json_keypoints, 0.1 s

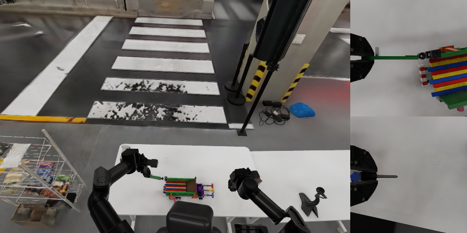R 394 -360 181, 6 -1 -100, -99 -12 -6, 14. L 511 223 123, -5 -25 -97, -98 20 0, 6. Camera -95 78 1398, 69 -4 -72, -2 -100 3
{"right": {"points": [386.8, -359.0, 300.3, 411.5, -358.4, 181.6, 377.4, -362.6, 179.5]}, "left": {"points": [516.6, 252.8, 238.7, 497.8, 225.5, 122.6, 523.4, 220.3, 122.6]}}

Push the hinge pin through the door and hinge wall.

{"right": {"points": [395.1, -331.7, 310.7, 412.4, -326.0, 191.7, 392.6, -328.3, 190.4]}, "left": {"points": [516.6, 252.7, 238.7, 500.8, 224.7, 122.6, 520.4, 220.7, 122.6]}}
